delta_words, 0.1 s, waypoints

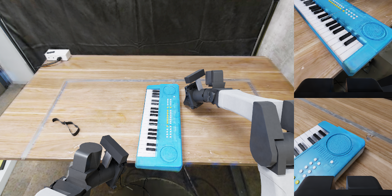R 178 590 531, -51 60 62, 78 3 62, 0. L -88 605 226, 56 61 56, 72 -3 -70, 0. Camera 621, -1 72 69, 100 1 0

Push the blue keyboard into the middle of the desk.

R right 2 down 6 away 1 tipaway 1 L right 6 up 2 near 5 tipaway 2 cw 2 tipright 1
